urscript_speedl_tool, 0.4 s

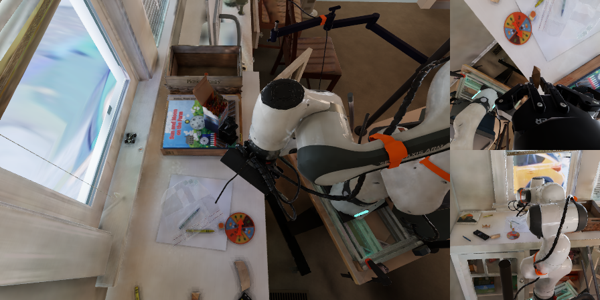R 98 633 244, -1 100 -3, -76 1 65, 24. Camera 744, 0 89 45, 100 0 0

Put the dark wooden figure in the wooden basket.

speedl(in_tool([-0.210, 0.103, -0.111, 0.01, 0.06, -0.33]), a=5)
rq_move(255)
